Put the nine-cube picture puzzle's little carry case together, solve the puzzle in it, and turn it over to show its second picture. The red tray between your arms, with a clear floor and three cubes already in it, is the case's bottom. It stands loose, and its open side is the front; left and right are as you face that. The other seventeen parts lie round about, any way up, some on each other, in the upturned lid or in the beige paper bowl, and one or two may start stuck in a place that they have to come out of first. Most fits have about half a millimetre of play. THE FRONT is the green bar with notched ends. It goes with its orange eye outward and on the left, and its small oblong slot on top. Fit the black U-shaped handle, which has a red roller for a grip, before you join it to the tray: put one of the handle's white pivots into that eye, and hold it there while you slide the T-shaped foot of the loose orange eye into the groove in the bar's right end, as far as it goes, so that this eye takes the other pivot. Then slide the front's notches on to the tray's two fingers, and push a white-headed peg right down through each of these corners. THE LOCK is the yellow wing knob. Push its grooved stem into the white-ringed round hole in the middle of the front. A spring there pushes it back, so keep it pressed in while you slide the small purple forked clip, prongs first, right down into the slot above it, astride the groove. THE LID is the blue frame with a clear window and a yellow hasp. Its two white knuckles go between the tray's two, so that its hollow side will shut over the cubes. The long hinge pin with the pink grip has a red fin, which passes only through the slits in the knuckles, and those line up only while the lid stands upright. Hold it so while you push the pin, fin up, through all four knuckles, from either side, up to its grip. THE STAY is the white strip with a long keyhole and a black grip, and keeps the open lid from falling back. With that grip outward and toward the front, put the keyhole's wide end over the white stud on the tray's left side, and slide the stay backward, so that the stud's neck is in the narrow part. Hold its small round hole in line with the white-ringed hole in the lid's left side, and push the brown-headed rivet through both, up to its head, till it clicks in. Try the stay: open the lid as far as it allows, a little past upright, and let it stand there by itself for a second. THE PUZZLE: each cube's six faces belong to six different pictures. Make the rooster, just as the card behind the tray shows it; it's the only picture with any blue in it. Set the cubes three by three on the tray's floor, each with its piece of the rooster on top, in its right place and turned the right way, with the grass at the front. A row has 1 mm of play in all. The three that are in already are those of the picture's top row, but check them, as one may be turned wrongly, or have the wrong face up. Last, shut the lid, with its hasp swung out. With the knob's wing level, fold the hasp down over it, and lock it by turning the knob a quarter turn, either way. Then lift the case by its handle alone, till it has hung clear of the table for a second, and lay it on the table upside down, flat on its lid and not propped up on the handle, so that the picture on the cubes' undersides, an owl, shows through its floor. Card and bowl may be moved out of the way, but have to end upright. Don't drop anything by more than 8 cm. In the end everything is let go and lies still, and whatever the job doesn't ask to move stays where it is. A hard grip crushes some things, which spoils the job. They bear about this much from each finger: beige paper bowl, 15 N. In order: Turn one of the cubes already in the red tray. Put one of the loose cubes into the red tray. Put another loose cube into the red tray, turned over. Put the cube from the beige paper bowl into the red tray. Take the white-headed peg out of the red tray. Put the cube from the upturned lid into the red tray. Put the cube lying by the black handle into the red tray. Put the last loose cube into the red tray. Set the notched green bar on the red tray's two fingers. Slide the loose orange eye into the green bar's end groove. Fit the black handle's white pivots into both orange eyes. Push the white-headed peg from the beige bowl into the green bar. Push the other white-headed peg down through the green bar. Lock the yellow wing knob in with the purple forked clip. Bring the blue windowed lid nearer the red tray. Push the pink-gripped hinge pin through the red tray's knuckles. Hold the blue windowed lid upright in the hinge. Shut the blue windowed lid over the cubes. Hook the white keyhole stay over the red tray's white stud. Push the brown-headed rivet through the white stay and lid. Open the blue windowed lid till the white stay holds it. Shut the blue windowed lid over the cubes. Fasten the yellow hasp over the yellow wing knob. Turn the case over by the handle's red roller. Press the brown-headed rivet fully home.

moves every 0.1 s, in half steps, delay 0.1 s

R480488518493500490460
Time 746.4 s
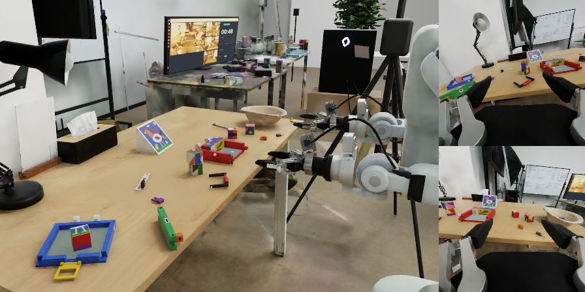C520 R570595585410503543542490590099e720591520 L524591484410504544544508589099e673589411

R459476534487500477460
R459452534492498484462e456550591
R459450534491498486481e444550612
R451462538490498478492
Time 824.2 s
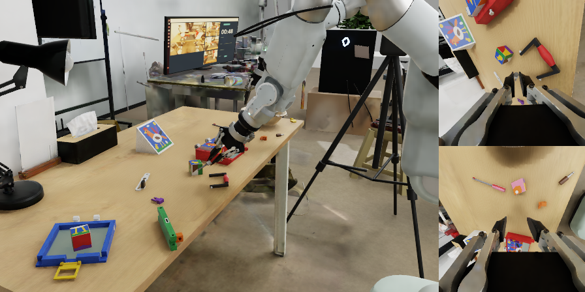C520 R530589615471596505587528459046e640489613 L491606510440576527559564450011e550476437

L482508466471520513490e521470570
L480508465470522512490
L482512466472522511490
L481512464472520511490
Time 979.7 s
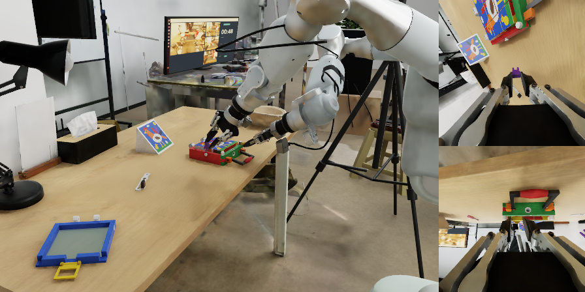C520 R522611555429554545447502415027e602530596 L491597527446577533550562439017e545489425

R476534476503494503490e492548484 L506492517490512502490
R493512494e508536503 L510496522487516501490e511462548
R503506503 L517498532478524501490e517452569
L519492542473530504490
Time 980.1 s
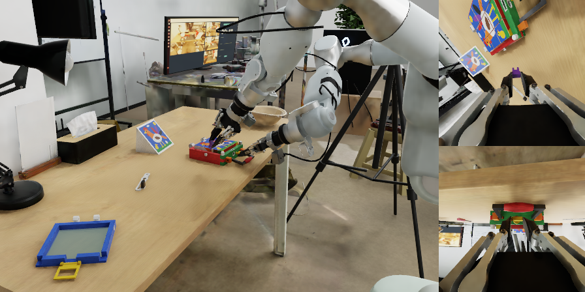C520 R519615553428553544449503414027e600537593 L495597532450581532540554426017e547483435

L516492539476530505490
Re509518505 L518494540478530504490
Re510522507 L518496538477530502490
R503504501 L518496538477532502490
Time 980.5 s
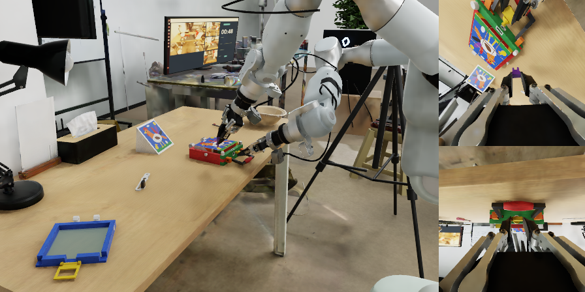C520 R519616553428553544449503414027e601538594 L501598540456585528521540410017e549478447

L515496537478532501490e501504537
L514498535480530500490e495514528
L518502538482530499490
Re509518505 L519504537480534500490
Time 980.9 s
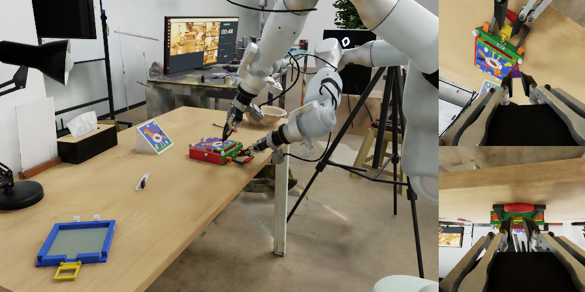C520 R519616552428553544449502414027e602539594 L506599546462589524499525403017e550478455

Re509520505 L517504536479534498490e490522527
L512504532481532498490e483534516
L515506533485532496490
L507502521491518500490
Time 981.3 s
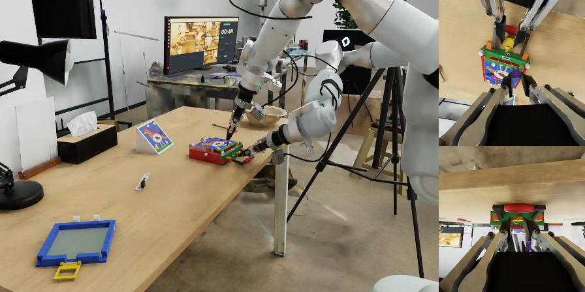C520 R519616553428553544449503414027e602541594 L510601552469593519475512404017e548482460

L506502517493516499490e486526504
L508506516490522498490e480536500
L509508520492520497490
L504502514496512500490
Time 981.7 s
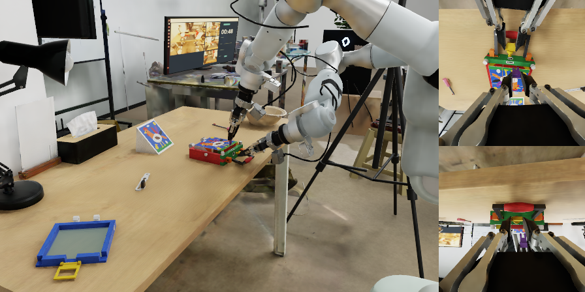C520 R519616553428553544449502414027e603541595 L512603554473595517462506408017e546487462

L503502512496512500490e487526500
L506504513493514499490e484534499
L509508514494514496490
L507506515495516498490
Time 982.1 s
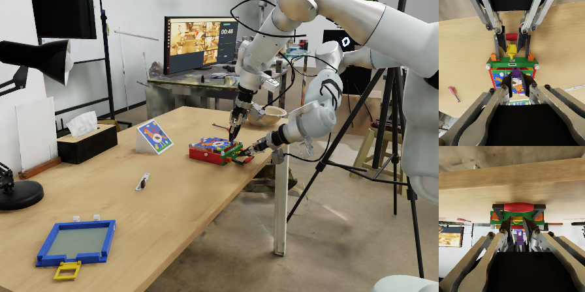C520 R519616553428553544449503414027e603541595 L513604555475596515454502411017e545491463

L503502512496512500490
L501500506e490520498
L497498503e490518493
hold
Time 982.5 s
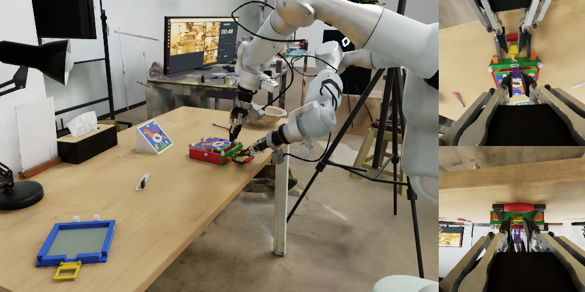C520 R519616553428553544449503414027e603542595 L514605556476596515449501414017e544493464

L502496504
L501496502
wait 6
R494504501
R489506501
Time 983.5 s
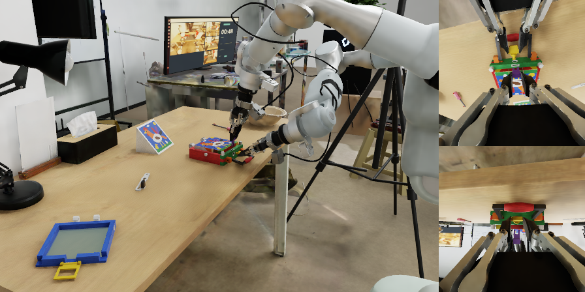C520 R518616553428553545449503414027e603542595 L514605557476596515449501414017e544494464

R491504500
R497502495
R499502494
R499500494
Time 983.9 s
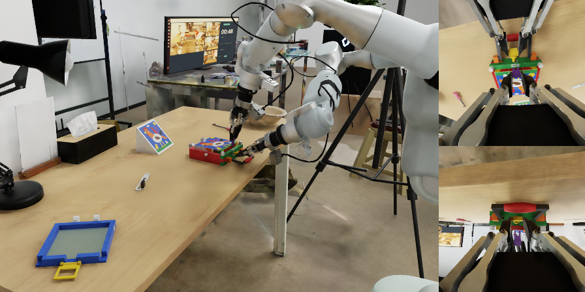C520 R518616554428553545449503414027e603542594 L514605557476596515449501414017e544494464

R499500494
R499500494
R499500494
hold
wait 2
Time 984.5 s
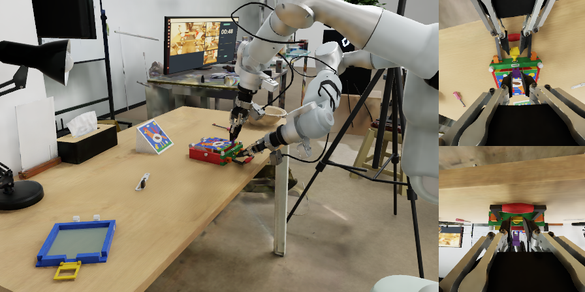C520 R517616553428553544449503414027e602542594 L514605557476596515449501414017e544494464

hold
R498500501
R498502501
R496502502
R495500503
R495500504
R495500504e507512506
R495500504e509512505
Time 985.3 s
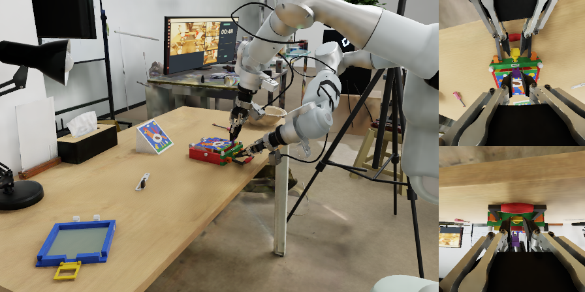C520 R516616553427553544450503414027e602542594 L514605557476596515449501414017e544494464

R494502507
R495500509
R497500508
R499500507
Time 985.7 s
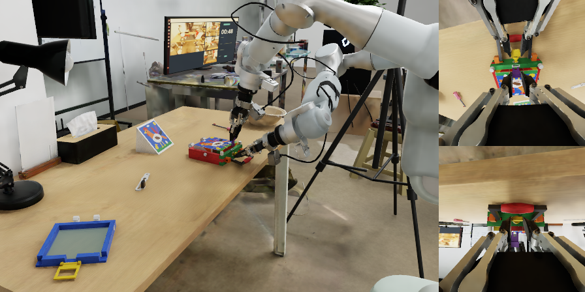C520 R516617553427553544449502414027e603544594 L514605557476596515449501414017e544494464

R498500505
R498500505
hold
hold
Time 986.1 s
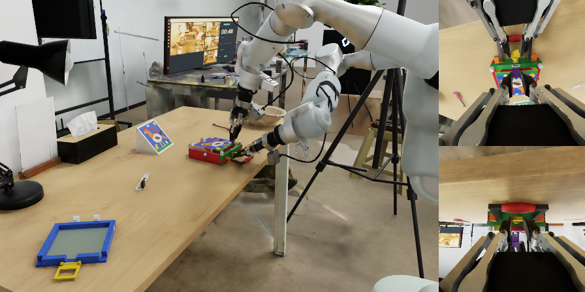C520 R516617554427553544449502414027e603544594 L514605557476596515449501414017e544494464

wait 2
R499500503
R496500502501502502490
R496500502
R496500500
hold
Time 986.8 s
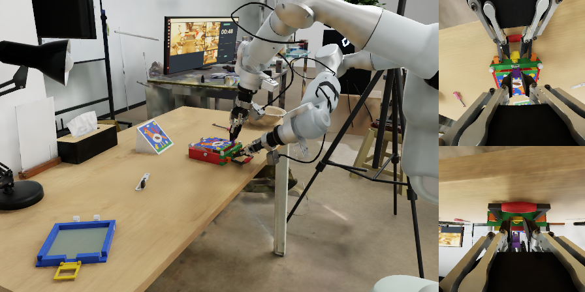C520 R515617554428552545448502414027e603544594 L514605557476596515449501414017e544494464

R496500500
R497500497
R494498501
R490498502
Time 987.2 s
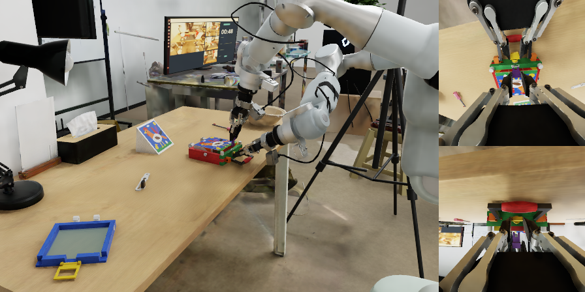C520 R515617554428552545448502414027e603544594 L514605557476596515449501414017e544494464

R492498502
hold
hold
hold
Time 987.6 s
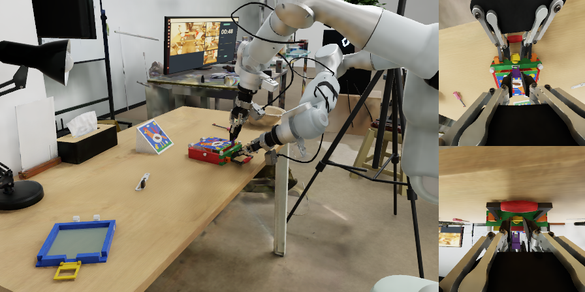C520 R514617555428552545448502414027e603544594 L514605557476596515449501414017e544494464

L496506502
L495510503499500498490
L495516503
L495516503e488534497
L496512502e489530494
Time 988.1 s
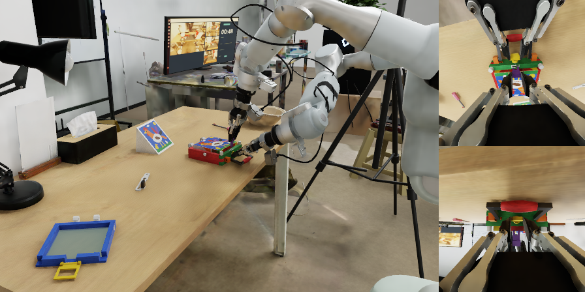C520 R514617555428552545448502414027e603544594 L512606557476596514449500414017e543496464

L502506504
hold
hold
hold
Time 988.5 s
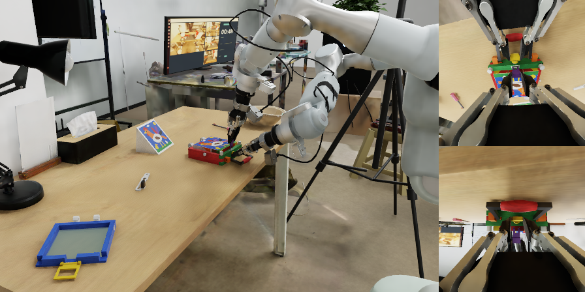C520 R514616555428552545448502414027e603544594 L513607557477596515449501414017e542499464

L500506500498500496490
L501508502496500495490
L499506503
L501504502e492520493
L500506500e490524487
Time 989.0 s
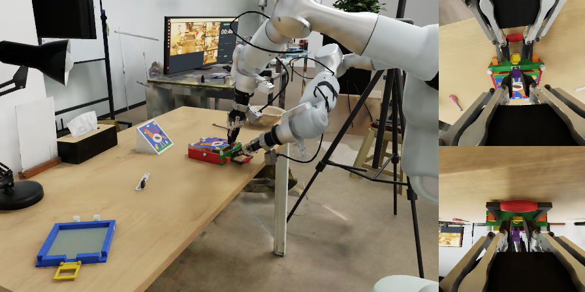C520 R514616555428552545448502414027e603544594 L512608557478597512449499414017e542500465

L504508500
L502508499
L500508500
L501506502
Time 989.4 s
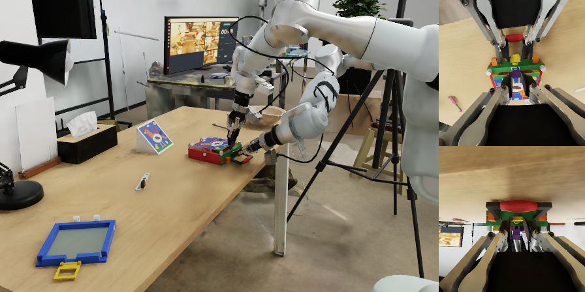C520 R514616555428552545448502414027e603544594 L512609557478597513449500414017e541503464

L502504499e495510494
Le495510494
hold
hold
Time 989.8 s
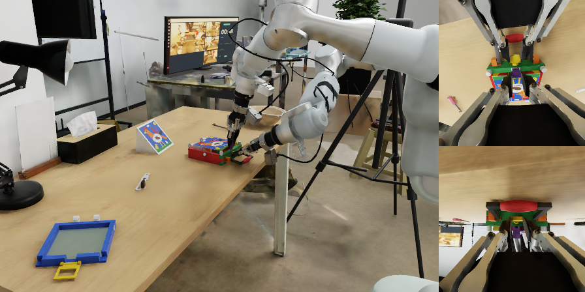C520 R514616555428552545448502414027e603544594 L512610557479597513449500414017e540504463

hold
L503502501503500501490
L503504501503500503490
L502506499
L500506500
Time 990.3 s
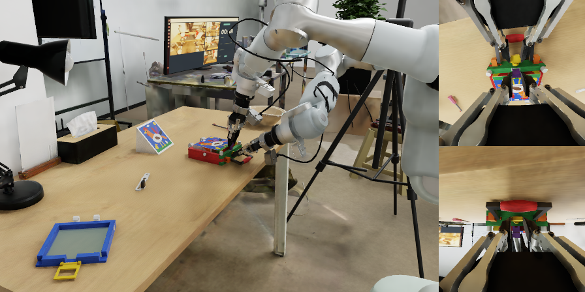C520 R514616555428552545448502414027e603544594 L513610557477596514449500414017e540505462

L500508500
L500508500e492522493
L500512500e492526493
L503512501
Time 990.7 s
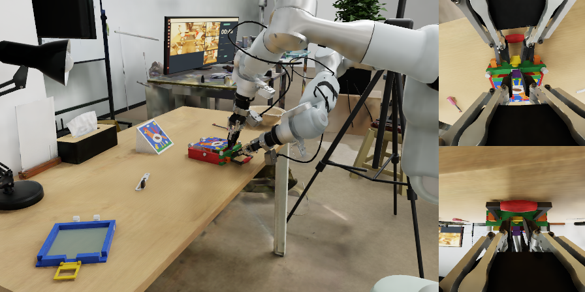C520 R514616555428552545448502414027e603544594 L513612557477596514449501414017e539506462

L500512500
L500512500
L501510502
L501504502
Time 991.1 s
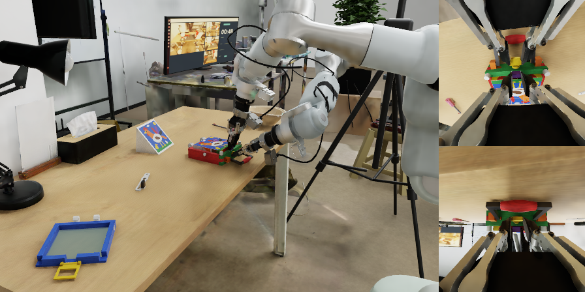C520 R514616555428552545448502414027e603544594 L513613557477596514449501414017e539508462

L500502500
hold
L500502500500500500514
L500502500500500500505
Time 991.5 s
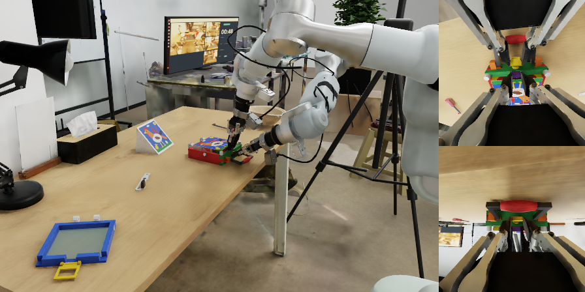C520 R514616555428552545448502414027e603544594 L513613557477596514449501414019e539508462

hold
hold
hold
hold
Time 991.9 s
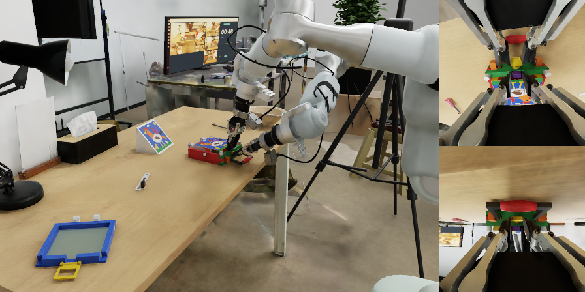C520 R514616555428552545448502414027e603544594 L513613557477596514449501414022e539508461

hold
L498478486
L494456472499496503500
L474460457500492504500
R503502507 L453480447501492506500
R501502506 L448496440500490504500e491508447
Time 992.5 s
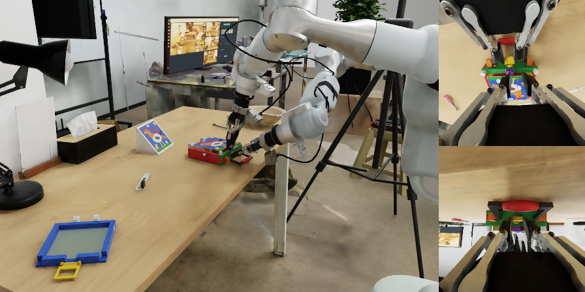C520 R513616554427552545449502414027e603544594 L508609549475596513453499412022e538506455

R500502504 L473498464501494502500e494510468
L474496468501494502500
L465496457501492502500
L451496441500490504500
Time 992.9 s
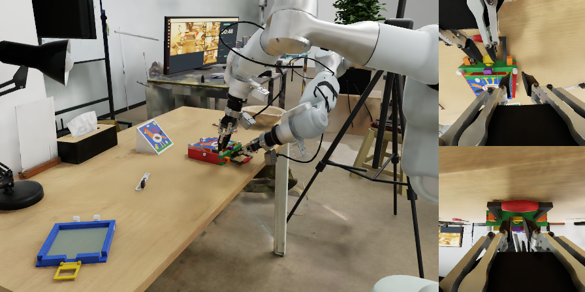C520 R513616555427552545448502414027e603544594 L503609542474596511457499410022e537507449

L468496464502494504500
L472494467501494502500
L462494456502492504500
L448496440500490504500
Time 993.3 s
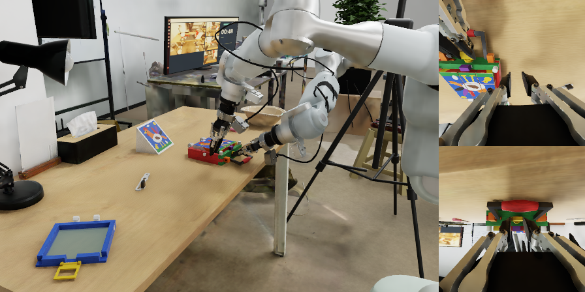C520 R513616555427552545448502414027e603544594 L494609531470595510462498407022e537507441

L470496463501494502500
R508500503 L471494465502494504500
R515500504500496500490 L461494454502492504500
R520500504500494500490 L451496441500488504500
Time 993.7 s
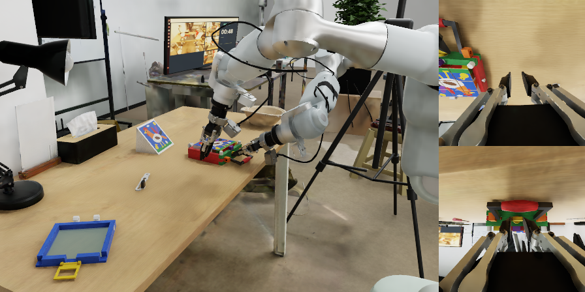C520 R514616556427552545449502414027e604544595 L487610522468594508467497406022e537507435

R514500502 L468494464500492504500
R513500500499496498490 L468494464502494504500
R515500500499494498490 L459494455502492504500
R521500502500494500490 L450496439500490504500
